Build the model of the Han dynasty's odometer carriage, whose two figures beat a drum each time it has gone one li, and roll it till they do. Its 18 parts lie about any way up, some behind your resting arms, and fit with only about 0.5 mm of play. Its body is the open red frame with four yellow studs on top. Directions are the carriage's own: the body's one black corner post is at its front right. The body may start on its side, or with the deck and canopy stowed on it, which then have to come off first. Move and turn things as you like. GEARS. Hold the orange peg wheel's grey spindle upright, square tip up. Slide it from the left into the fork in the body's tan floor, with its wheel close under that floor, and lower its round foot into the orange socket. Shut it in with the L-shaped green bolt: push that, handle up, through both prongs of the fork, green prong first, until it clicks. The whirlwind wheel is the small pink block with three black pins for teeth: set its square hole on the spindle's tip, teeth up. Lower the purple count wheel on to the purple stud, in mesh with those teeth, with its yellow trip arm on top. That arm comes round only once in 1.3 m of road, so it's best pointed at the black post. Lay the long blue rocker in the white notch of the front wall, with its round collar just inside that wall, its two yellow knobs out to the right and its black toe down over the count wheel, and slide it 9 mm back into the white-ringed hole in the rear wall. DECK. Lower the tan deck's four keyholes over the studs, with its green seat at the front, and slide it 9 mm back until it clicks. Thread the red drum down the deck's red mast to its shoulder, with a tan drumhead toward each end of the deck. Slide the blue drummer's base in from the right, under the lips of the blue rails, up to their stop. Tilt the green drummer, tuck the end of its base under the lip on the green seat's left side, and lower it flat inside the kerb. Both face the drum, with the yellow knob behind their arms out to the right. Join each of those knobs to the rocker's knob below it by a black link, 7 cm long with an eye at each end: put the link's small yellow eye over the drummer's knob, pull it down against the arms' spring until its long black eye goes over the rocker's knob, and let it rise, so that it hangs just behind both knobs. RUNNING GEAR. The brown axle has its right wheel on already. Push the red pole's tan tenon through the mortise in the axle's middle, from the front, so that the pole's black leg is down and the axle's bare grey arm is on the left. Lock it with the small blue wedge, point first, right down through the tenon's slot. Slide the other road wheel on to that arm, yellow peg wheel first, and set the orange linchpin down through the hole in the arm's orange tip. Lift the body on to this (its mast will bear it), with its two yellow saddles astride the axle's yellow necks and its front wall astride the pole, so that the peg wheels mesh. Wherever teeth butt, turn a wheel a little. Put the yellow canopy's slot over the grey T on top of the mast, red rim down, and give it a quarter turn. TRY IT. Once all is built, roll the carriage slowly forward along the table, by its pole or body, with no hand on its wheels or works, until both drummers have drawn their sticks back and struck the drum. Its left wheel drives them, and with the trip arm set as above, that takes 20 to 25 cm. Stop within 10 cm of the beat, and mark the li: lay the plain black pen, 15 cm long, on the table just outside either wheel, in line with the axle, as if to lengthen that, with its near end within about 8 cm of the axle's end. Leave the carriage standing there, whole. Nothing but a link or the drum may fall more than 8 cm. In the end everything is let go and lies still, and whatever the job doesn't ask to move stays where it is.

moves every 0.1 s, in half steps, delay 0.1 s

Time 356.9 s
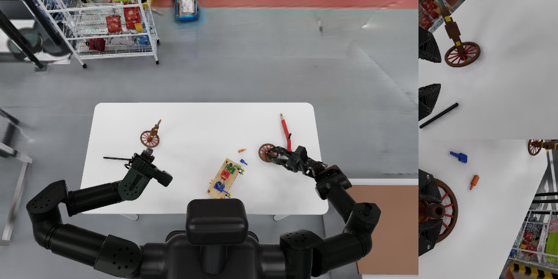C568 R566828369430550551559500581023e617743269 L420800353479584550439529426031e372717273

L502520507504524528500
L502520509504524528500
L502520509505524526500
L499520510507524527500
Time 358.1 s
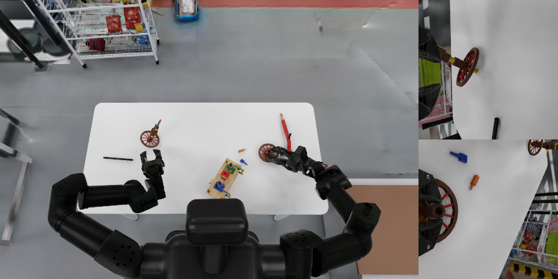C568 R566828369430550551559500581023e617743269 L422810363471556578404485475031e379724284

L499520518506524529500
L500520523508524529500
L498522522506524529500
L496520522505520524500
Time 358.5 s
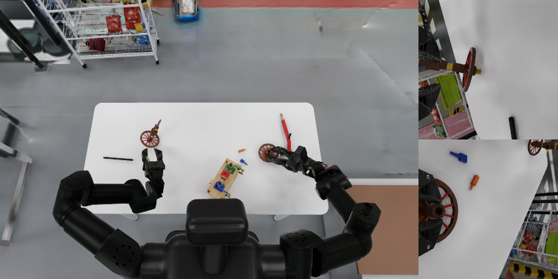C568 R566828369430550551559500581023e617743269 L423814367474547584406468489031e382726288

L496514522505516520500
L498512516502512513500
L496508513502508507500
L496506513501504504500
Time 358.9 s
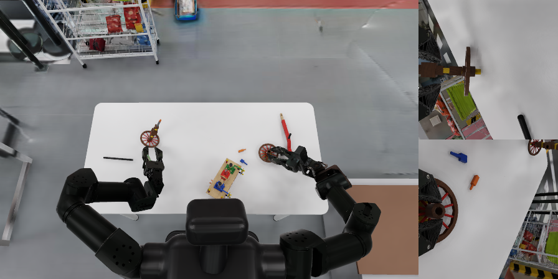C568 R566828369430550551559500581023e617743269 L422817371479542588410457499031e384727290

L496506513
L498506514501502502500
L498506514501502502500
L500502508
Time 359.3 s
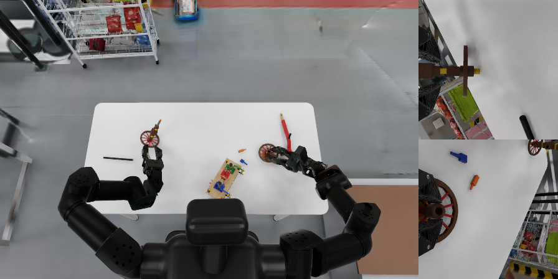C568 R566828369430550551559500581023e617743269 L422819373479541589411455500031e385727291

Le498506493
Le496506493
hold
hold
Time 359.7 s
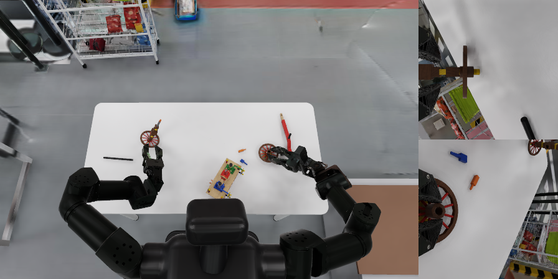C568 R566828369430550551559500581023e617743269 L422819374479541589411455500031e385728291

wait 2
L496506515
L496512530
L493516538
L494514536
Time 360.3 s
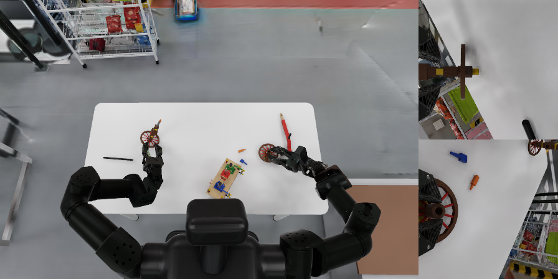C568 R566828369430550551559500581023e617743269 L421820377479541589411455500031e386729292

L494512529
L497508518
L498506514
L498508514
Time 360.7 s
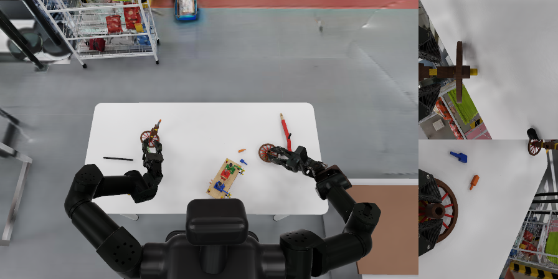C568 R566828369430550551559500581023e617743269 L420822382479541589411455500031e388730293

L498506516
L498506514
L499504510
L499504510
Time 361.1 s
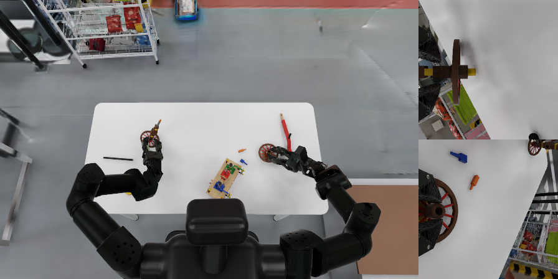C568 R566828369430550551559500581023e617743269 L419823385479541589411455500031e389731294

L499506512
L499504510
L501502504502502501469
L501502502502502501469
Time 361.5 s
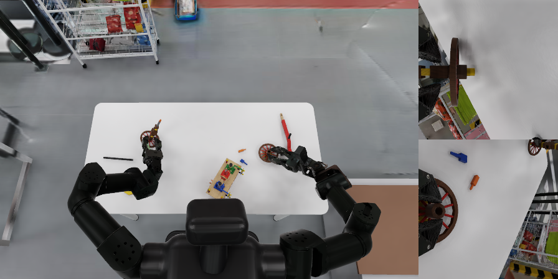C568 R566828369430550551559500581023e617743269 L419824387479541589411455500027e390732295

L500502500500500500478
L501502498498500499483
L501502498498500499483
L502502499500500500483
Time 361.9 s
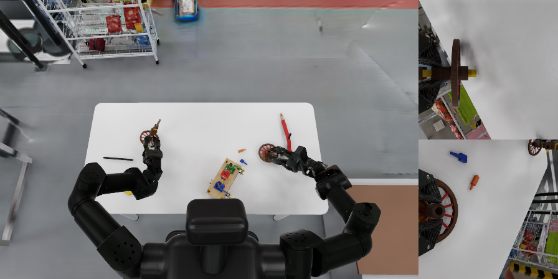C568 R566828369430550551559500581023e617743269 L419824387480540589411455500018e390732295

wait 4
L500496500
L500492500
L500482500
L498472501
L498456506501504502490
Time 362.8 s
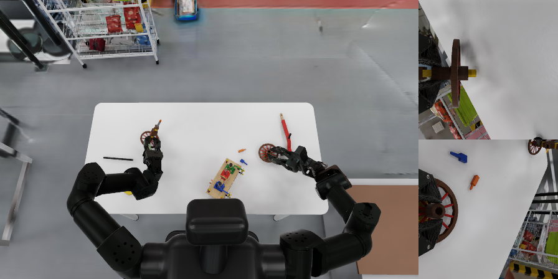C568 R566828369430550551559500581023e617743269 L420823386480541589411455501018e389730295

L503448505500508506490
L511448505496516513490
L521454506494524519490
L523458507494528521490
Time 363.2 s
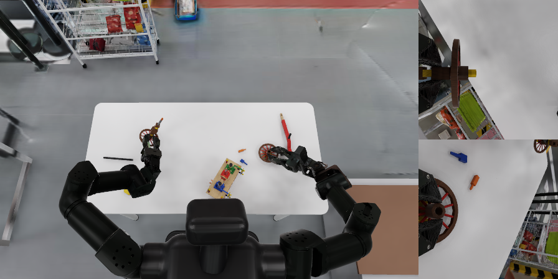C568 R566828369430550551559500581023e617743269 L421816386485543589415448510018e386723293

L524466505493528523490
L524470505493528523490
L526474505494530521490e493468496
L526476505494530521490e495472496
